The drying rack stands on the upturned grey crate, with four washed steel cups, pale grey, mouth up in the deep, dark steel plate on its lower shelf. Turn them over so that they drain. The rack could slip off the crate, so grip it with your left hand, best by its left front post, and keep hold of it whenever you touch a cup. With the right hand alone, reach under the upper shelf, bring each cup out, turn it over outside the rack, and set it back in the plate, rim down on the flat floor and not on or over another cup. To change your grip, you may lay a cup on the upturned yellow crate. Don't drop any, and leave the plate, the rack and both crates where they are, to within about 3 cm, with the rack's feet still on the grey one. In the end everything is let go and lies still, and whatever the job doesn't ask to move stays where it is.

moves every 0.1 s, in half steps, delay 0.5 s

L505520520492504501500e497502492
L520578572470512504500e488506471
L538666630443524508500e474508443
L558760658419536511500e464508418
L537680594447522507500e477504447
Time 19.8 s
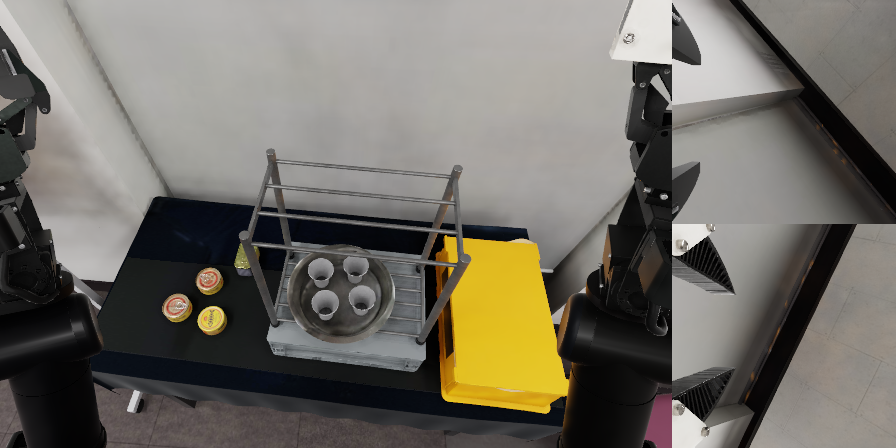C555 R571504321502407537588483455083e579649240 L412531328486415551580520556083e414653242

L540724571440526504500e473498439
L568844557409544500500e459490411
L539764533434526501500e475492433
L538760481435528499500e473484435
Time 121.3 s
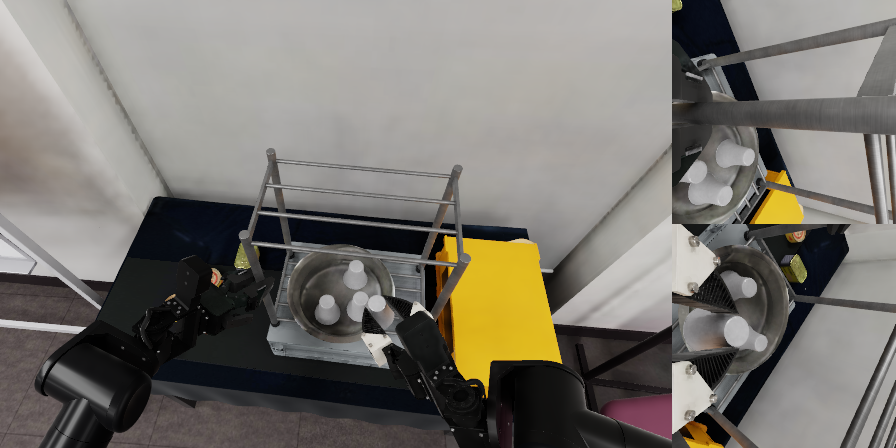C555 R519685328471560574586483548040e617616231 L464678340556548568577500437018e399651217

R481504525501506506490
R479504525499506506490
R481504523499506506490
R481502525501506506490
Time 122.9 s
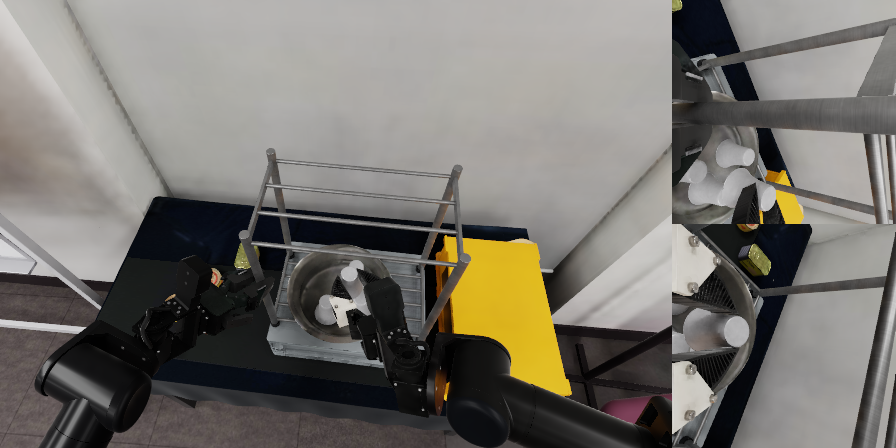C555 R505688346473554580594497533040e602630242 L464678340556548568577500437018e399651217

R482514517505504503490
R480518515505504503490
R478520515503504504490
R480522515502504502490
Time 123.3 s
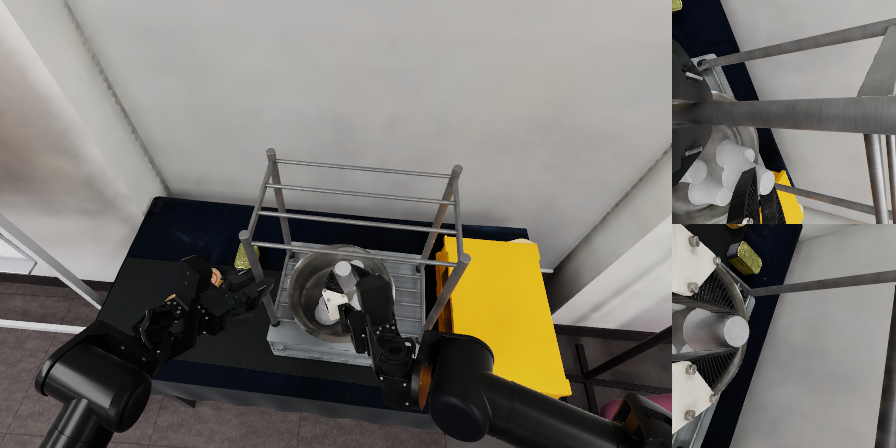C555 R502690350475552582595499530040e598633244 L464678340556548568577500437018e399651217

R480518515502504502490
R480520513
R484522514
R484524514498502500490
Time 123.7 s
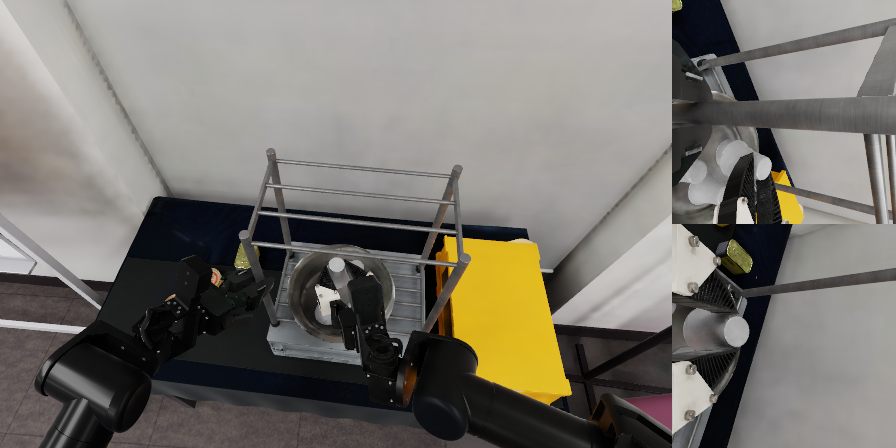C555 R498693354476548584596502527040e592637245 L464678340556548568577500437018e399651217

R486522512
R485522510496502499490
R489526512494502497490
R491524511494500497490
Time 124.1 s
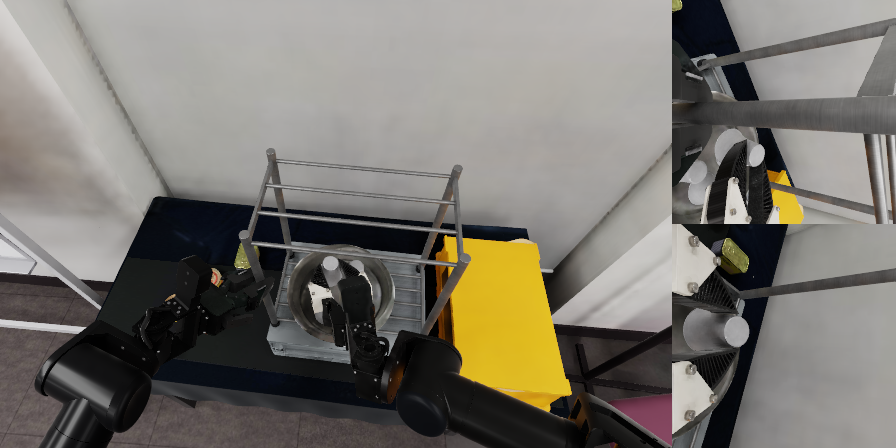C555 R495696357477547585597502525040e587640246 L464678340556548568577500437018e399651217

R494520513494500499490
R495512509
R495510507498500498490
R495516505
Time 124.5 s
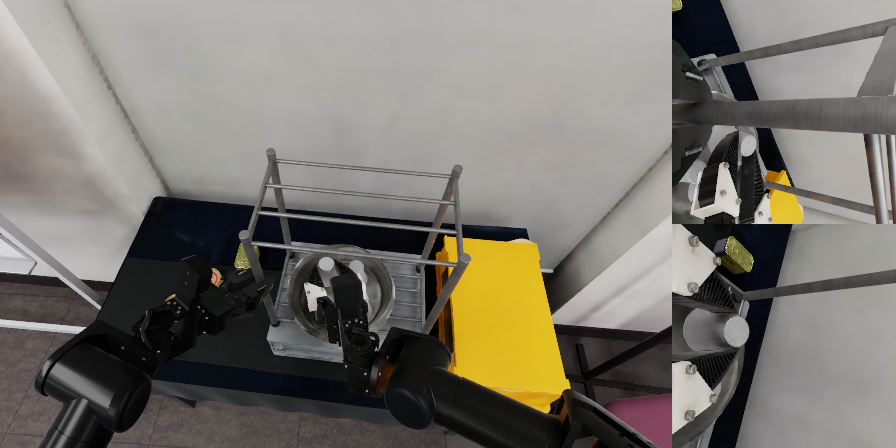C555 R492701359478550584597502524040e583641248 L464678340556548568577500437018e399651217

R495518505496500499490
R497516505
R495512505496500499490
R497512506
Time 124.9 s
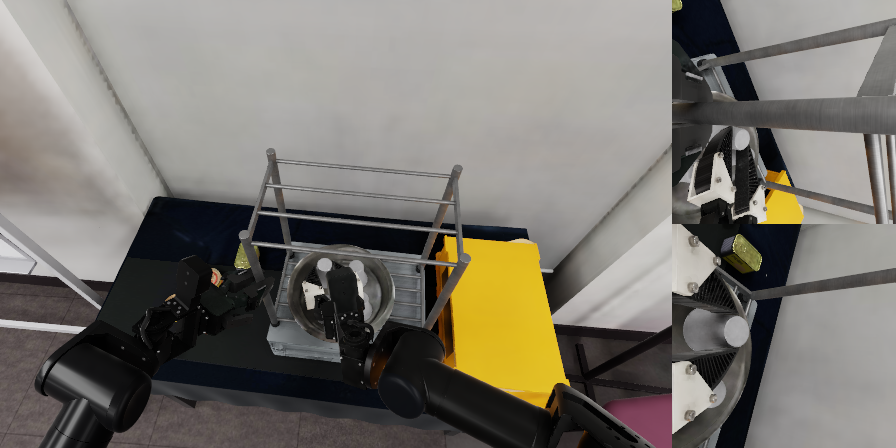C555 R492705360479553582597502524040e580641250 L464678340556548568577500437018e399651217

R497508506498500498490
R499508504
R496506503
R496508503
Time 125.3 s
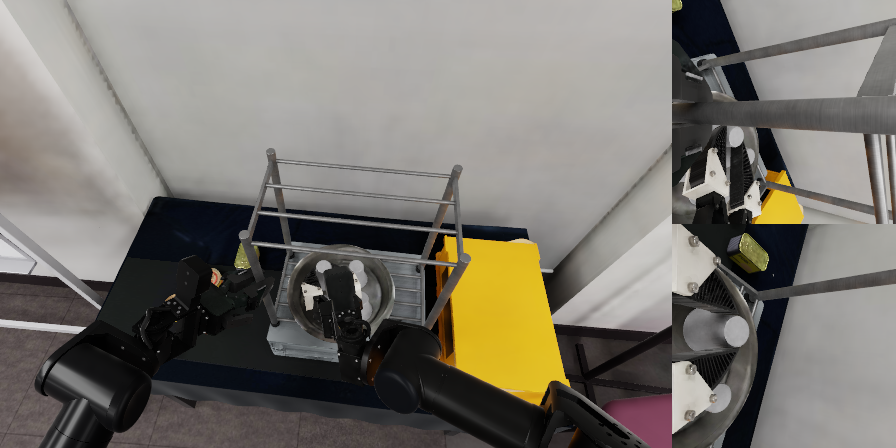C555 R491709361479556580597501524040e578642250 L464678340556548568577500437018e399651217

R496508501
R498510500
R496510501
R496510501
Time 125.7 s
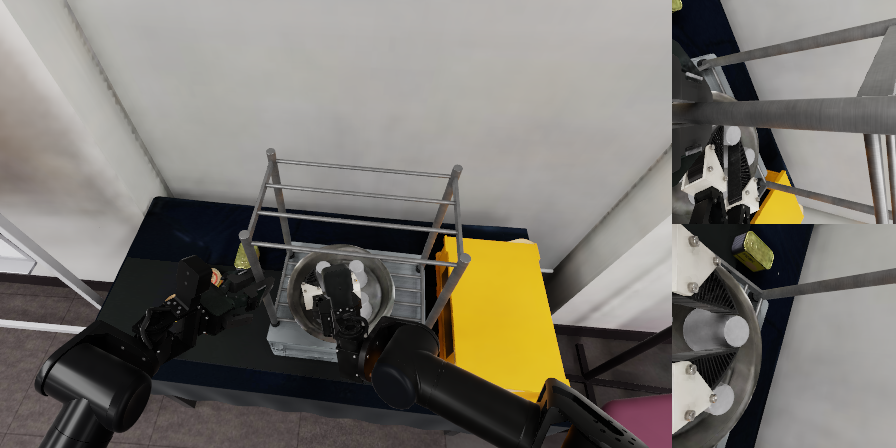C555 R491711362480558579597501524040e577642251 L464678340556548568577500437018e399651217

R496510499
R498508498
R498510500
R496510501
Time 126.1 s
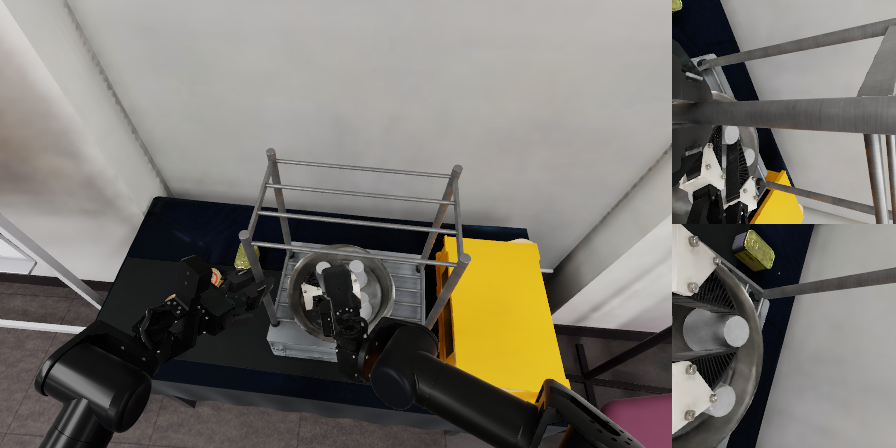C555 R491712362480558579597501524040e576642251 L464678340556548568577500437018e399651217

R496510499498498500490
R496508499
hold
hold
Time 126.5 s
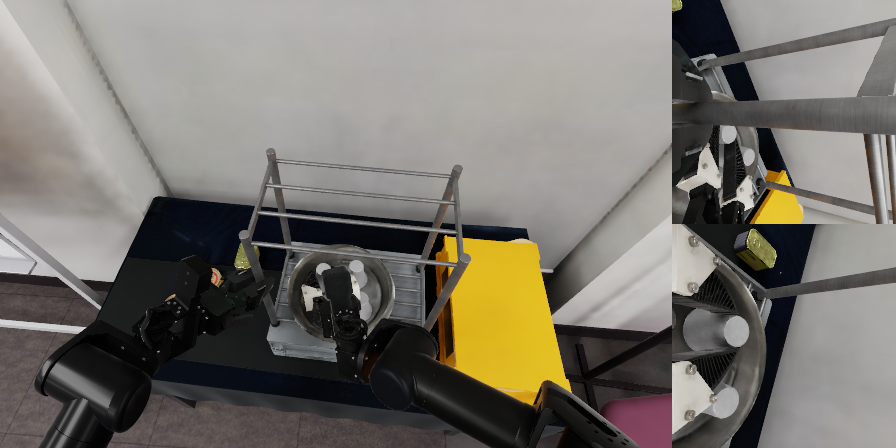C555 R491714362480557579597501524040e576642251 L464678340556548568577500437018e399651217

hold
hold
hold
hold
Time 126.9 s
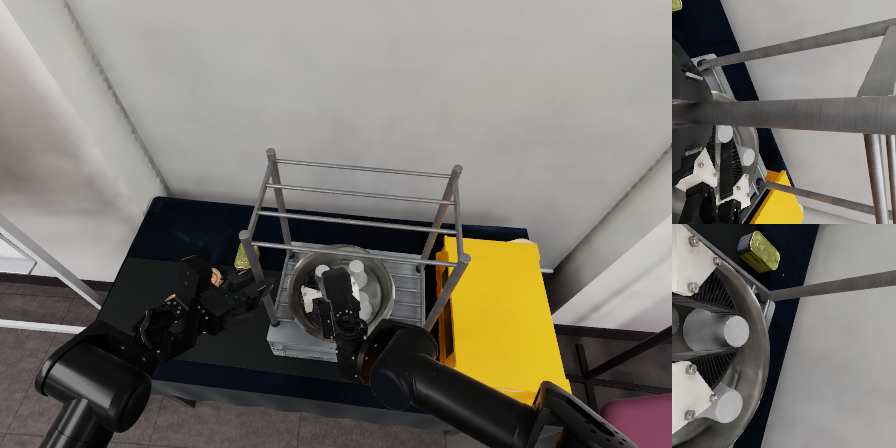C555 R490716362479558578597501525040e575643251 L464678340556548568577500437018e399651217

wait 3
R500500500500500498516
R500500500500500498516
R501490496500500500514
R505482489500502500508
R509462475
R509450462
R513442448500498500529
R516438439500498500528
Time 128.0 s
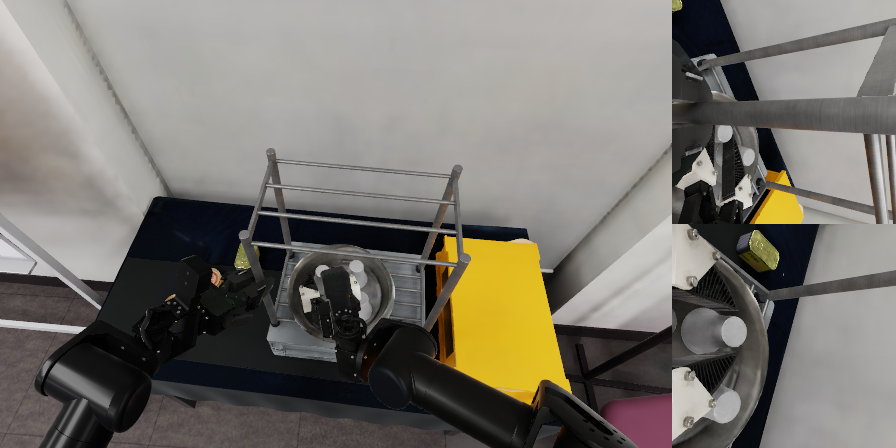C555 R490715362479558579597501525052e576642251 L464678340556548568577500437018e399651217

R517440431500500500523
R514440429500500502511
R514446427
R518448429
